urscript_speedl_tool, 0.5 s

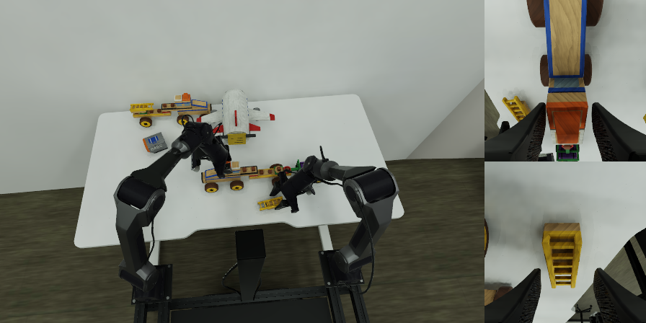R 116 964 389, -48 86 -14, 27 -1 -96, 49. L -57 874 486, 34 94 3, -9 0 100, 43. Camera 1007, -1 87 50, 100 1 0

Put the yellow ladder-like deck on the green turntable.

speedl(in_tool([0.001, 0.000, 0.033, -0.01, 0.00, 0.00]), a=5) # right
rq_move(128) # right
speedl(in_tool([0.000, 0.000, 0.000, 0.00, 0.00, 0.00]), a=5) # left
rq_move(144) # left
